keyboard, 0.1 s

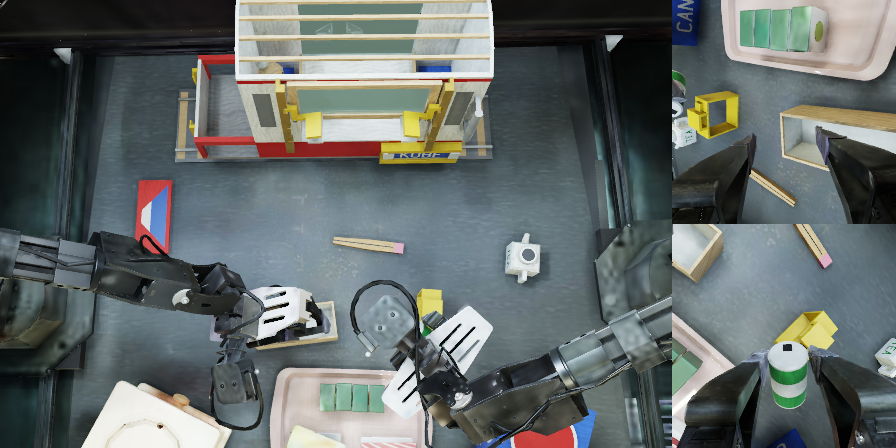R 109 865 87, -14 87 48, 69 -26 68, 29. L -35 888 93, 62 76 -19, -79 61 -10, 47. Camera 976, 0 96 26, 100 0 0

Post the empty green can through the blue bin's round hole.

R> d3 f4 s10 k3 q2 l2 x29 L> a11 f3 s9 k1 e3 j3
